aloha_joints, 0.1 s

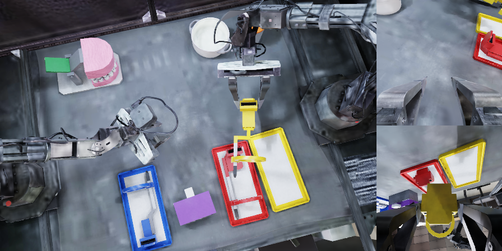R joints -39 4 27 39 89 60, 45 -186 138, -73 8 -68, -26 -95 17, 44. L joints 1 0 47 -68 -11 48, 41 50 80, 17 -72 -67, -93 -34 13, 37. Camera -159 20 887, 24 -5 -97, -23 -97 -1
[0.013, 0.007, 0.814, -1.183, -0.194, 0.844, 0.59, -0.673, 0.064, 0.476, 0.681, 1.547, 1.049, 0.70]

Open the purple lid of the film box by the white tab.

[0.037, 0.030, 0.751, -1.174, -0.043, 0.922, 0.61, -0.626, 0.016, 0.588, 0.673, 1.510, 0.930, 0.00]
